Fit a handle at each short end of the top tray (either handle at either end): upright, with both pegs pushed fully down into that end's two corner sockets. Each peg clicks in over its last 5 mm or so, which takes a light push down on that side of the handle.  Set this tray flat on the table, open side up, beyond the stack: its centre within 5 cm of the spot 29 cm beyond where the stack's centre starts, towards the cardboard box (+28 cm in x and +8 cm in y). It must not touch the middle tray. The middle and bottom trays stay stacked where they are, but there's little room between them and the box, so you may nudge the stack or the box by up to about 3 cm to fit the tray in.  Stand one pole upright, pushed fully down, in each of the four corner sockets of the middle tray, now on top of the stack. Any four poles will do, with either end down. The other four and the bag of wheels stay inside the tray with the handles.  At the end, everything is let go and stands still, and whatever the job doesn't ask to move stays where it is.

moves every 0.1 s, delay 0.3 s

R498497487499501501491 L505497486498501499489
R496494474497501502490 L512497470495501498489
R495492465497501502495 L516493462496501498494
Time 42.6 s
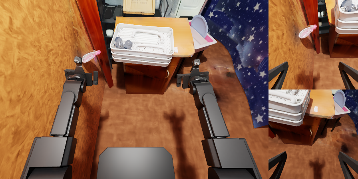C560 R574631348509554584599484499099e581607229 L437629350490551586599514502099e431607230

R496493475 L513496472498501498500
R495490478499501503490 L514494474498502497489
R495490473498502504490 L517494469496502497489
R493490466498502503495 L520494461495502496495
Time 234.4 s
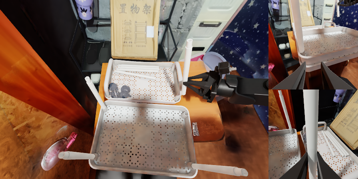C560 R547594312412526540540496591016e638535255 L460628232540510591592501460029e418558150

R524504478502502509490
R520507483502502507490
R517509486501502505490
R514503491502502504490
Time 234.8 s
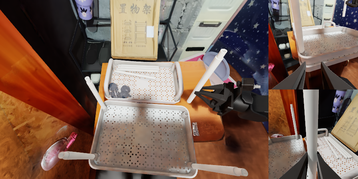C560 R552592303409508540540498592016e640534250 L460628232540510591592501460029e418558150

R510505498
R507506501
R504506503
R501504502
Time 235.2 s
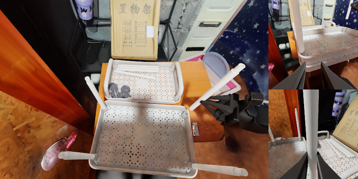C560 R557597296409499541541501591016e640535248 L460628232540510591592501460029e418558150

R498503502
R496503502
R497503502
R497501503
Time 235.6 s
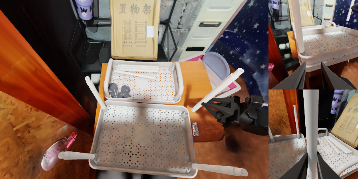C560 R559600296409501542542500591016e640536249 L460628232540510591592501460029e418558150

R497499503
R497496503
R497495502
R497495502
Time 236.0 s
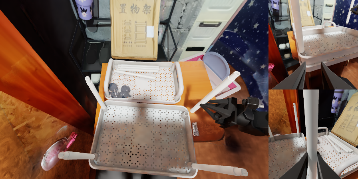C560 R559603297409501542542500591016e639538249 L460628232540510591592501460029e418558150

R497495502
R497495502
R497496502
R498496501
R499497500
R499497500
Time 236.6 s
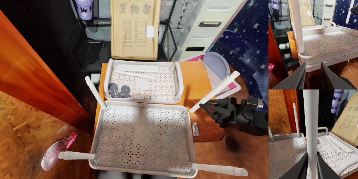C560 R559603297409501542542500591016e639538250 L460628232540510591592501460029e418558150

R500497501
R500497501
R500498501
R500498501
R500498501
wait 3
R497499500
R495500500500500499490
R495505499
R496509500
R498513499
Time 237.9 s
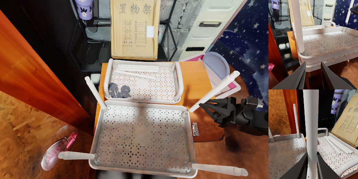C560 R558602297409500542542499591016e639539250 L460628232540510591592501460029e418558150

R501512498
R503511498
R503511498
R501513498
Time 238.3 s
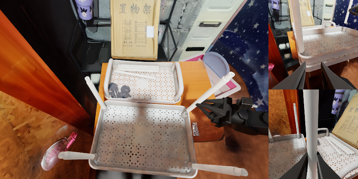C560 R556604297409499542542499591016e638541251 L460628232540510591592501460029e418558150

R501513497
R501513496
R502510496
R502508496
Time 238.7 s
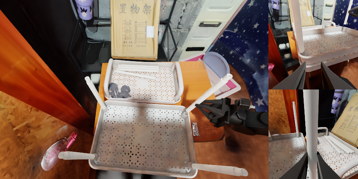C560 R557606298409499542542499591016e638542251 L460628232540510591592501460029e418558150

R501506496
R501506496
R501506496
R501506496
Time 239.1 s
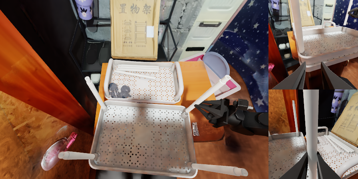C560 R557607298409499542542499591016e637543252 L460628232540510591592501460029e418558150

R501505497
R500502499
hold
hold
hold
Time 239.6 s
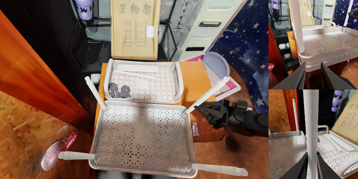C560 R557609297409500542542499591016e637544252 L460628232540510591592501460029e418558150

R500488498
R500476497499500500490
R500476498
R506483503
R506497505
R505502505
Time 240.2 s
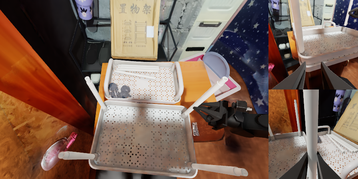C560 R555605295409500541541501591016e637543251 L460628232540510591592501460029e418558150

R505506504
R504504503
R501504502
R498505501
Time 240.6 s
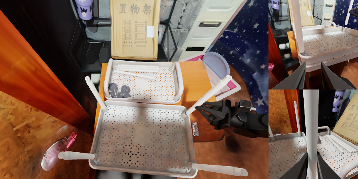C560 R557606296409500542542500591016e638542251 L460628232540510591592501460029e418558150

R498508500
R498509499
R499508498
R499505498
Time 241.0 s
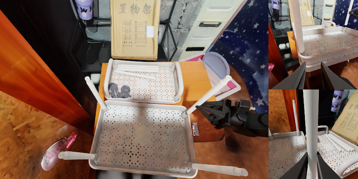C560 R557607297409500542542500591016e638542251 L460628232540510591592501460029e418558150

R499502497
R498502497
R498502497
R498502497
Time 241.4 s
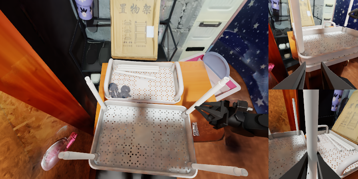C560 R558609297409501542542499591016e637544252 L460628232540510591592501460029e418558150

R498501498
hold
hold
hold
R500502501
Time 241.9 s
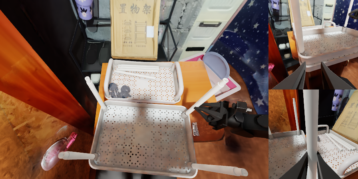C560 R557610296409501542542500591016e637544252 L460628232540510591592501460029e418558150

R500505501
R500505501
R500505500
R500506500
R500504500
hold
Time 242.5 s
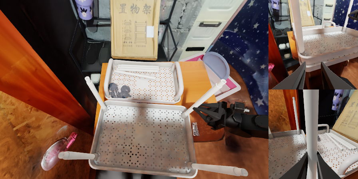C560 R557612297409500542542500591016e636546253 L460628232540510591592501460029e418558150

hold
hold
hold
hold
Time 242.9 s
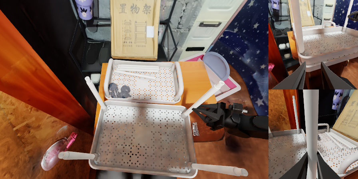C560 R557613297409500542542500591016e636547253 L460628232540510591592501460029e418558150

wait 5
R501504500
R501508500
R499511500
R497508499
R498506499
R499507499
R498509499
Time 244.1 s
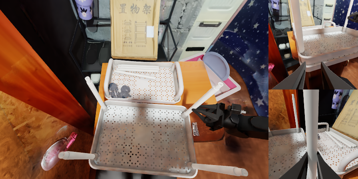C560 R557616297409501542542500591016e635548254 L460628232540510591592501460029e418558150

R497509499
R498507499
R498504499
R498501499
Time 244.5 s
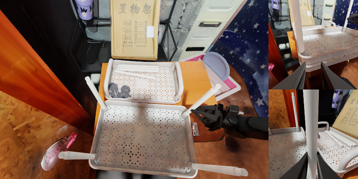C560 R557618297409500542542500591016e634550254 L460628232540510591592501460029e418558150

R498500499
R498500499
R498500499
R498500499
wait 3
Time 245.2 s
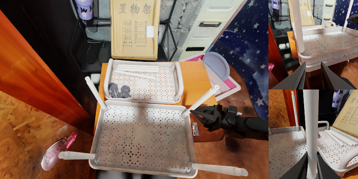C560 R557619297409501542542500591016e634551255 L460628232540510591592501460029e418558150

R500500500499500500517
R500500500499500500517
R500499500500500500515
hold
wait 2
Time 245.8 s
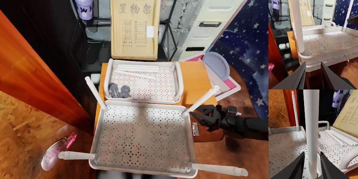C560 R557619297409501542542500591030e634551255 L460628232540510591592501460029e418558150

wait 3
R513499495
R523499490
R529502488
R525502492499501497500
R522501494500501497500
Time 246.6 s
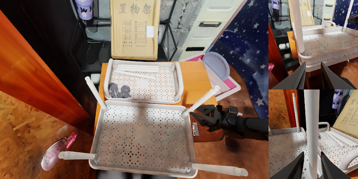C560 R558618295409497541541501591031e634551254 L460628232540510591592501460029e418558150

R518499494
R520500493
R520500494500501497500
R517500495
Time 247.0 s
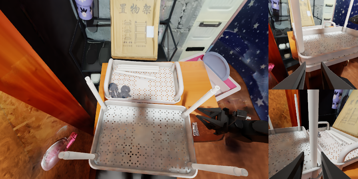C560 R563619293409498541541500591031e635549253 L460628232540510591592501460029e418558150

R516499495
R516499495
R516499495
R515500495
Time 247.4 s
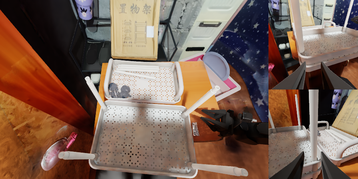C560 R568619291409498541541500591031e636547252 L460628232540510591592501460029e418558150

R512499496
R510499498
R508499498
R508499498
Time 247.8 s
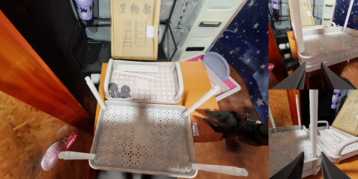C560 R570619290409498541541500591031e636547251 L460628232540510591592501460029e418558150

R508499498
R508499498
R507499499
R503499499
hold
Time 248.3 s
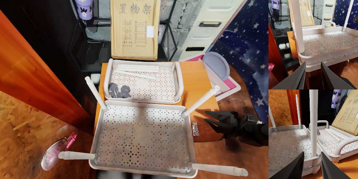C560 R571619290409500541541500591031e637546251 L460628232540510591592501460029e418558150

hold
hold
hold
hold
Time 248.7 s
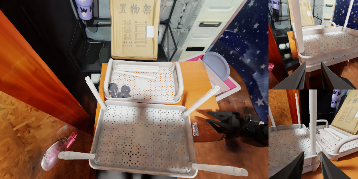C560 R572619290409500542542500591031e637546250 L460628232540510591592501460029e418558150

hold
hold
hold
hold
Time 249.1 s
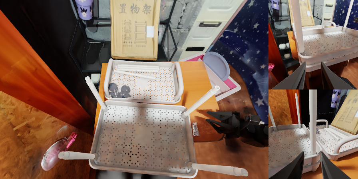C560 R572619290409500542542499591031e637546250 L460628232540510591592501460029e418558150

hold
hold
hold
hold
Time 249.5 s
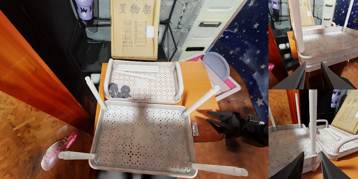C560 R572619290409500542542499591031e637546250 L460628232540510591592501460029e418558150

hold
hold
hold
hold
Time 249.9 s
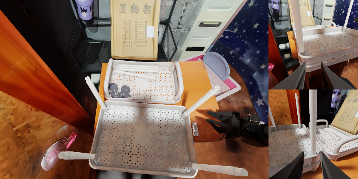C560 R572619290409500542542499591031e637546250 L460628232540510591592501460029e418558150

done
